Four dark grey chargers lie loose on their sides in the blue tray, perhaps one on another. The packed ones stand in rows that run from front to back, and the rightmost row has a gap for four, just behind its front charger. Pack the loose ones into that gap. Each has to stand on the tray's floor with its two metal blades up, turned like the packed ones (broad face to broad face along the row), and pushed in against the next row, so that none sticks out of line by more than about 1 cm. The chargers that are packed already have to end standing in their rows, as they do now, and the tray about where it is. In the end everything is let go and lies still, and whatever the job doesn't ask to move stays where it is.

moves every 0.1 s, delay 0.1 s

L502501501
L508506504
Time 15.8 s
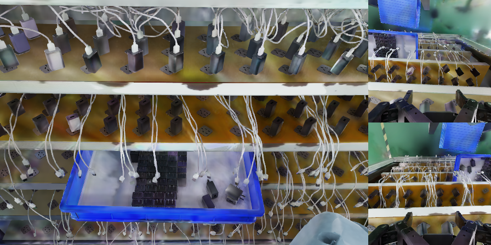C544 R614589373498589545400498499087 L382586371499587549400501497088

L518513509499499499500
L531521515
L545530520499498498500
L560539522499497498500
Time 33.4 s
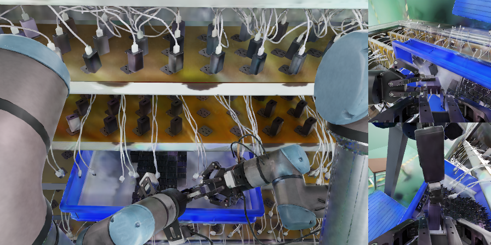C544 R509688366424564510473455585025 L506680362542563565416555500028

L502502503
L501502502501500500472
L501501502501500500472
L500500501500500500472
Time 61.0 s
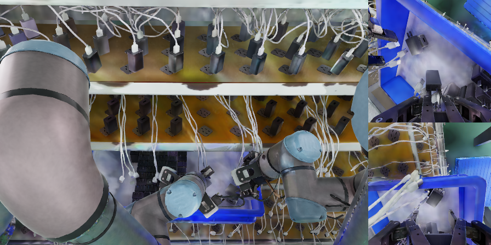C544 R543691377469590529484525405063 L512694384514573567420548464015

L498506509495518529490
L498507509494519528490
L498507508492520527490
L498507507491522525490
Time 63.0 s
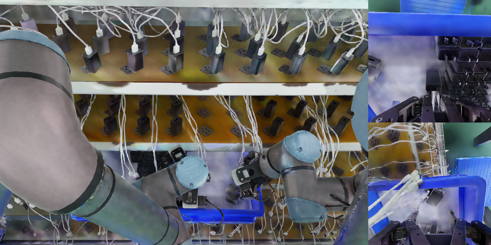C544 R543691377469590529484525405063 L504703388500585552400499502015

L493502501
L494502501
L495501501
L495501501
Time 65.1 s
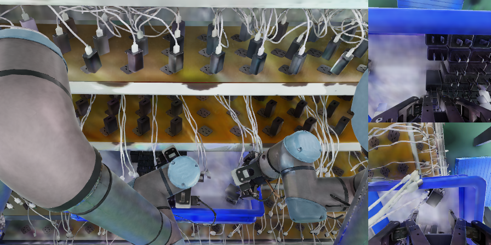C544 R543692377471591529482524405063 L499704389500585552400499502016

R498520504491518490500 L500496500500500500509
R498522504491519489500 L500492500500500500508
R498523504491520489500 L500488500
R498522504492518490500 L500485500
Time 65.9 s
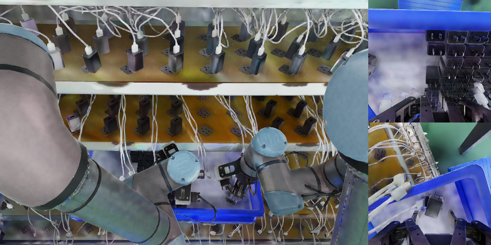C544 R542701378491597522461517410063 L499699389500585553400498503024

R499512502498503498500 L502491497512516505500
R499510502 L502491496513517506500
R499509501 L502493496514518506500
R499508502 L502493495514518507500
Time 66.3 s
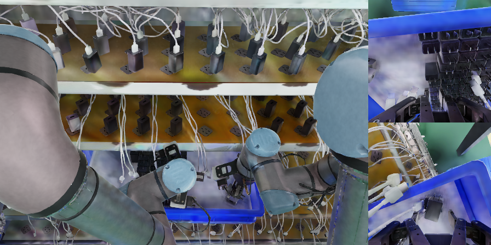C544 R542704379493598521459517410063 L500696389505579561402494516024

R499508502 L502493494514518507500
R499508502 L502493493514518507500
R499508502 L503493492514518507500
R499508502 L503492492514518507500
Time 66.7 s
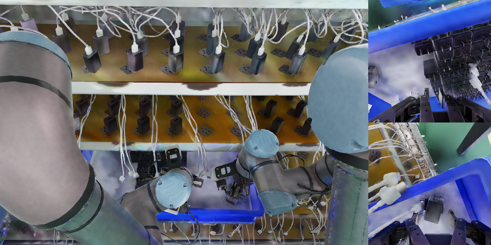C544 R542706379493598521459517410063 L500694387511572569406486530024

R499509502 L503492492514518507500
R499510502 L503492491514518508500
R499510502 L503492491514518508500
R499510502 L503492490514518508500
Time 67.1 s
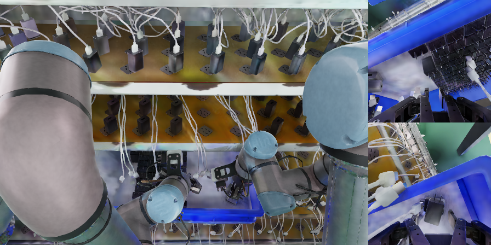C544 R542708380493598521459517410063 L501692386518564574412476541024

R499509501 L503492490513517508500
R500507501 L503493491511514507500
R500505501500500500460 L502494492509512507500
R500504501500500500460 L502495493508511506500
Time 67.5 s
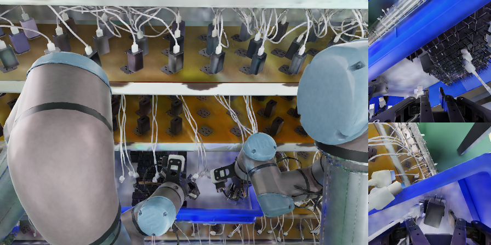C544 R542709380493598521459517410063 L502690383524558578420467550024

R500503500500500500460 L502495493507510506500
L502496494506509505500
R500501500500500500460 L502496494506508504500
R500501500500500500463 L502497494505507504500
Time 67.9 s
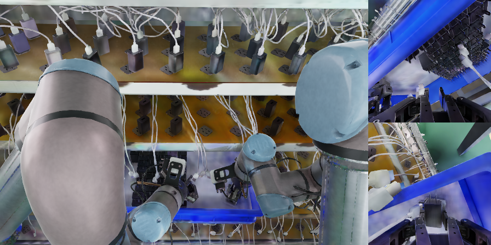C544 R542710380493597521459517410037 L502688382528554579426460554024

R500501500500500500463 L502497494505507504500
R500501500500500500463 L502498495504506504500
L502498495504505503500
L501499496503505503500
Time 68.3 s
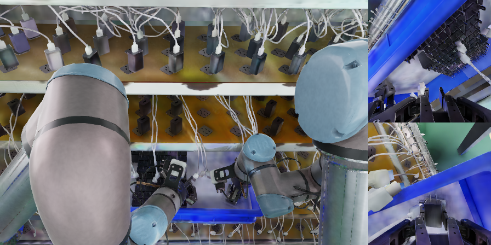C544 R542710380493597521459517410037 L503687381531552580430456556024

L501499496503504503500
L501499496503504503500
L501499496502504503500
L501499496502504502500
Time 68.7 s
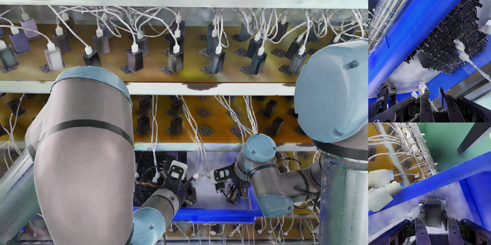C544 R542710380493597521459517410037 L503686380533551580433453557024

L501499496502504502500
L501499496502504502500
L501499496503504503500
L501499496503504503500
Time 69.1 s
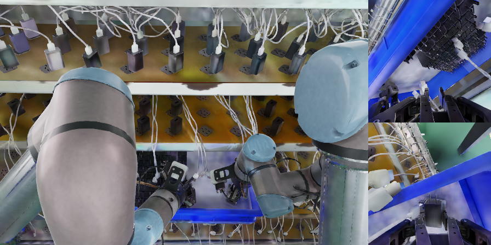C544 R542710380493597521459517410037 L503686379534550580435451558024

L501499496503504503500
L501500497502503502500
L501501498
L501501499
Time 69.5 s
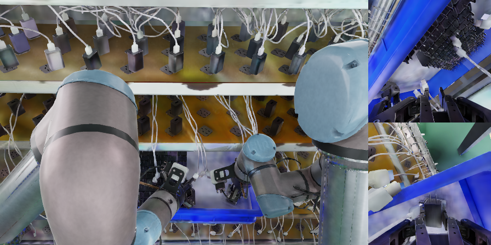C544 R542710380493597521459517410037 L503685379536549580438449559024

L501502499
L501502499
hold
hold
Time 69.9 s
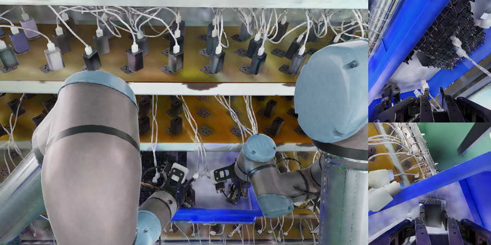C544 R542710380493597521459517410037 L503685379536549580438448559024

R500495499500502501490 L501498496502503502500
R499491498500504502490 L502495494504507504500
R497486496500511507490 L503492491506510506500
R496481495501517511490 L503490489507512508500
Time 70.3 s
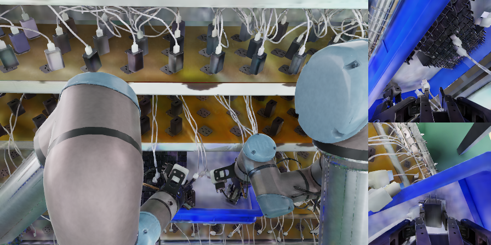C544 R542709380493597521457516411037 L504685378538548579442446560024

R494480494501522515490 L504489488507512508500
R493479494501525517490 L504489488507512509500
R492479494501526519490 L504489488506512508500
R491479494500526521490 L504489488506512508500
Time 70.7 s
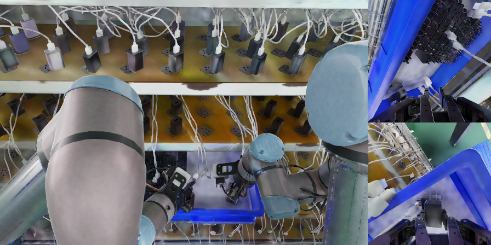C544 R540705379485596524440511421037 L505683375542546578452438563024

R490479493499525522490 L504488488505512507500
R490479493499524523490 L504488487505511507500
R489479492497523524490 L504487487505511507500
R489479492496523524490 L505487487504511507500
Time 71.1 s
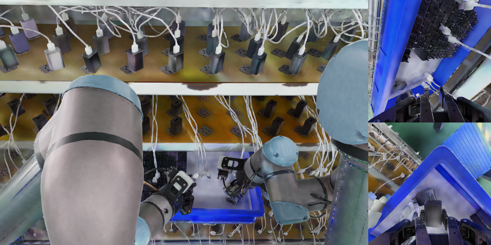C544 R538700377473592528424497435037 L506680372547546575462433564024

R488480492495522525490 L505487487504510507500
R488480492493521525490 L505488488504510506500
R487480492492520526490 L504488488504509506500
R487480491490519526490 L504488488503509505500
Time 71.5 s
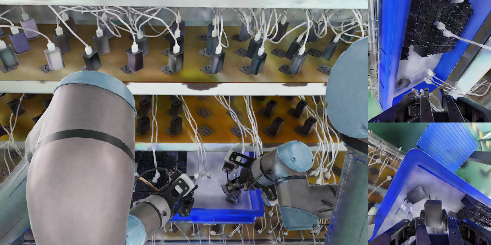C544 R535696375460587530416478451037 L507678369551546573472429564024

R487480491488518526490 L504488488503507505500
R487480491486517526490 L505488487502506504500
R487480491484516525490 L505488487502504503500
R487480491483515525490 L505488487501503502500
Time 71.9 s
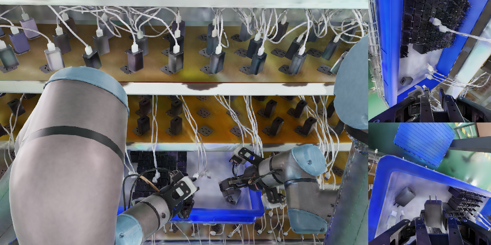C544 R532691373446579528417455467037 L508675365553547571479426564024

R487480491481514524490 L504488488
R487481491480513523490 L504488488
R487481491478513522490 L504488488
R487482492477512521490 L505488488
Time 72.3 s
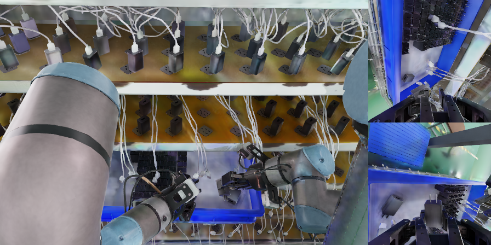C544 R529687371434571523425436484037 L510673362554547570481426564024

R487482492476512520490 L505488489
R487482493475512519490 L505488489
R488482494475512518490 L505489489
R489483494476511516490 L504489490
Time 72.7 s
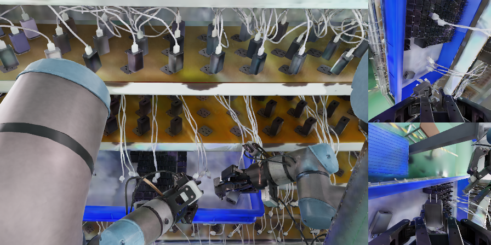C544 R525683368425564516436423506037 L511670359554547570481426564024

R491485496480509513490 L504491492
R490485496479509513490 L504491492
R490485496478510513490 L505490491
R491486496480509511490 L504491492
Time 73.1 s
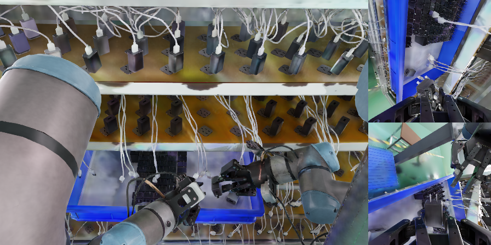C544 R523680367419557512447419525037 L512668357554547570481426564024

R492488497482508509490 L504492493
R493490498485507507490 L503493495
R494491498488505506490 L503494496
R495492499490505505490 L502494497
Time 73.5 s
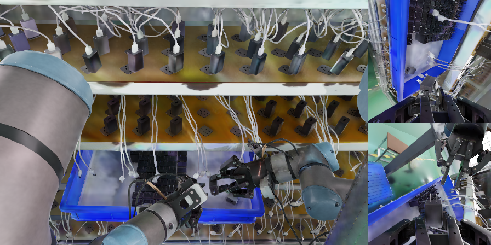C544 R521677366415552509455420541037 L513667355554547570481426564024

R496493499491504504490 L502495498
R497494499493503503490 L501496498
R497495499494503502490 L501496499
R498495499495502502490 L502496499
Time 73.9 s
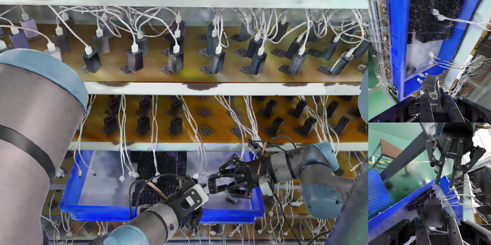C544 R520676366414550508459422548037 L514666355554547570481426564024

R497495500495502502490 L502496500
R497495500495502502490 L502496500
R497495500495502502490 L502496500
R497495500495502502490 L502496500
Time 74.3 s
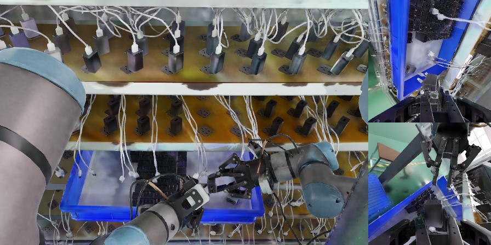C544 R519675366413549507461424552037 L514666354554547570481426564024

R497495499495503502490 L502497500
R497495499495503502490 L502497499
R497495499495503502490 L502497499
R497496499495502502490 L502496499
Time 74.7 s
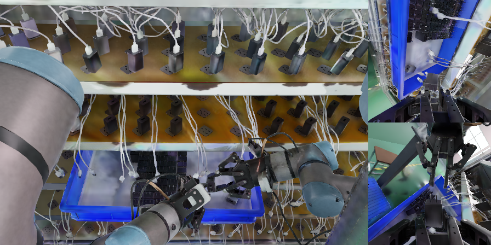C544 R519674366413548507463426556037 L515665354554547570481426564024

R497496499495502502490 L502496500
R498497499496501502490 L502497500
R499497500 L501497500
R499498500 L501498500
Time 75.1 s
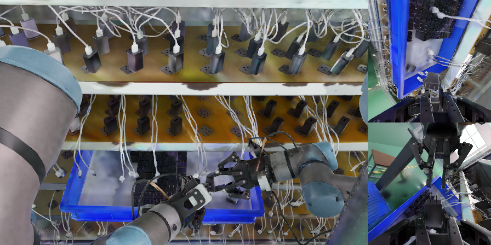C544 R518674365412547506465427559037 L515665354554547570481426564024

R500498500 L500498501
R500498501 L500498501
L500498501
hold
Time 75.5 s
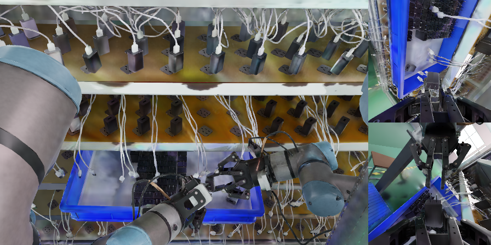C544 R518674365412547506466428560037 L515665354554547570481426564024

hold
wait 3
L502502501502499502500
L504503503503499503500
L505504504505498504500
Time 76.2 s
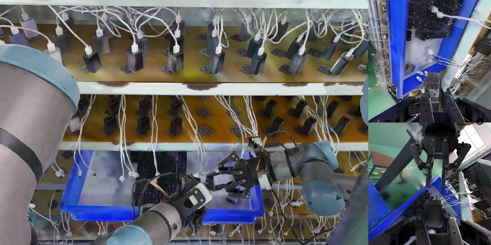C544 R518673365412547506466427560037 L515664355553546571480425564024

L505505503505498505500
L505505503505499505500
L505505503504499504500
L505505503503499503500
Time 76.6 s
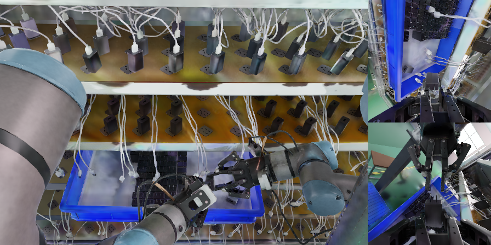C544 R518673365412547506466427560037 L517665356551545573482422560024

L505505503503499503500
L505505503502499503500
L504504503502499503500
L504504502
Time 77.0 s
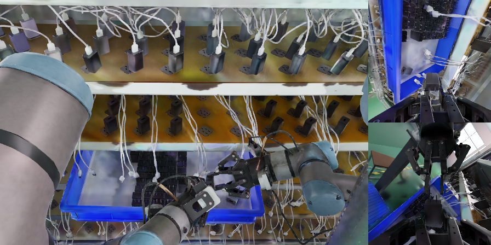C544 R518673365412547506466427560037 L518666356549545575483421558024

L503503502
L502503502
L502503502
L502504502
